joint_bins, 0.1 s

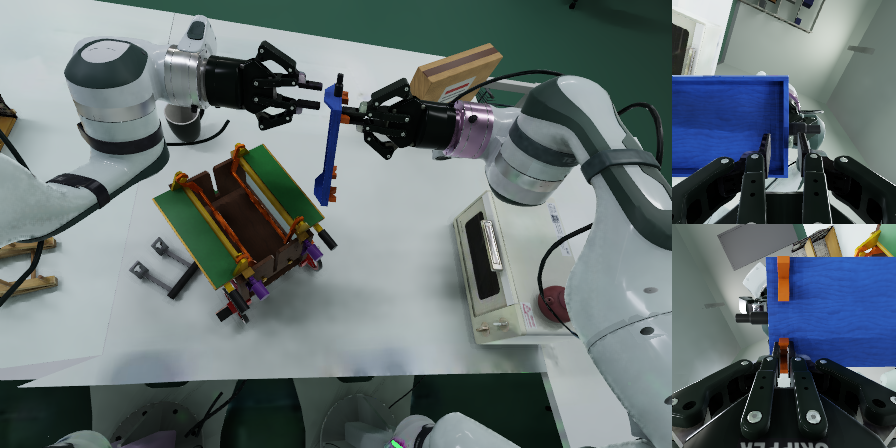R joints -39 -9 39 -115 93 95 6, 537 -96 465, 8 99 -7, -39 -4 -92, 10. L joints -21 13 1 -97 -98 100 -2, 575 -41 460, -8 -100 6, 39 2 92, 28. Camera 150 11 868, 43 -18 -89, -2 -98 19

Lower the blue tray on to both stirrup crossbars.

128 128 128 128 128 128 128 0 127 128 127 129 128 129 128 82
